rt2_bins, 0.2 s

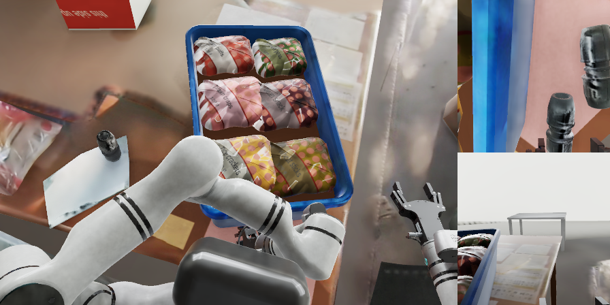R 420 -329 178, 93 25 -28, 25 -97 -3, 64. L 213 -8 95, 10 32 -94, -85 -46 -25, 61. Camera 1 -2 952, 45 9 -89, 27 -96 3

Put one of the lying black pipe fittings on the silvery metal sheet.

0 128 128 128 128 128 128 0 129 135 110 130 129 126 11
